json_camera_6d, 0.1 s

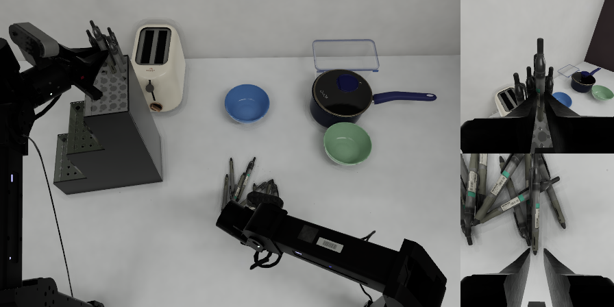R 78 200 867, 10 23 97, 96 23 -15, 19. L -235 -183 656, 62 -57 54, 78 55 -30, 9. Camera 902, -1 -44 -90
{"right": {"position": [0.078, 0.200, 0.867], "rotation": [0.253, -0.948, 0.193, 0.962, 0.225, -0.155], "gripper": 0.019}, "left": {"position": [-0.235, -0.183, 0.656], "rotation": [0.128, -0.605, -0.786, 0.777, 0.553, -0.299], "gripper": 0.009}}

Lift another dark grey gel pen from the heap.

{"right": {"position": [0.076, 0.203, 0.885], "rotation": [0.256, -0.947, 0.194, 0.963, 0.232, -0.141], "gripper": 0.018}, "left": {"position": [-0.235, -0.183, 0.656], "rotation": [0.129, -0.603, -0.787, 0.777, 0.554, -0.298], "gripper": 0.000}}
